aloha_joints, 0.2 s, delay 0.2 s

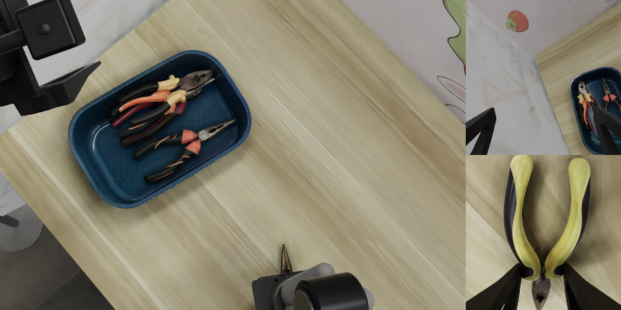R joints -61 42 -91 -110 -106 -55 -17, 290 -92 19, 5 6 -100, -85 53 -1, 38. L joints -139 107 -118 -141 76 47 9, 279 255 371, 79 2 -61, -30 -85 -43, 89. Camera 218 -56 1017, 14 16 -98, 75 -66 0
[-2.433, 1.873, -2.062, -2.465, 1.318, 0.823, 0.165, 0.99, -1.071, 0.738, -1.587, -1.913, -1.855, -0.953, -0.300, 0.43]

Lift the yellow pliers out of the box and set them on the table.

[-2.433, 1.873, -2.062, -2.465, 1.318, 0.823, 0.165, 0.99, -1.071, 0.735, -1.586, -1.910, -1.857, -0.951, -0.295, 0.69]
